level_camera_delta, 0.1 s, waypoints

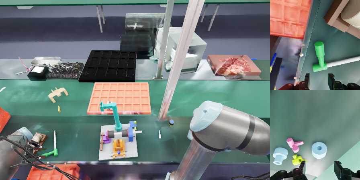R 570 909 519, 67 71 21, -30 0 95, 61. L -563 910 319, 57 79 24, -25 -11 96, 41. Camera 974, 0 73 68, 100 0 0

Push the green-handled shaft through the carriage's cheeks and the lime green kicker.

R501501500499499500499 L486500500497494495499
